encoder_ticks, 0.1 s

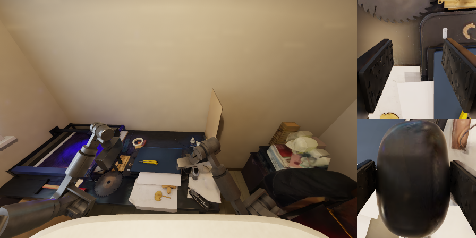R joints 134 -102 -117 -83 5 105 18, 493 -55 141, 38 10 -92, 24 -97 -1, 58. L joints -118 -84 115 -106 -22 127 -117, 485 388 157, 0 -1 -100, 99 -11 0, 40. Torso joints 304. Base. Camera 57 0 828, 81 0 -58, 0 -100 0
3578,884,719,1100,2102,3245,2253,58,708,1097,3356,838,1801,3499,714,40,304,0,0,2048

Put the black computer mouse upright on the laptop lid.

3651,867,708,1239,2182,3172,2182,47,708,1097,3356,838,1801,3499,714,40,304,0,0,2048
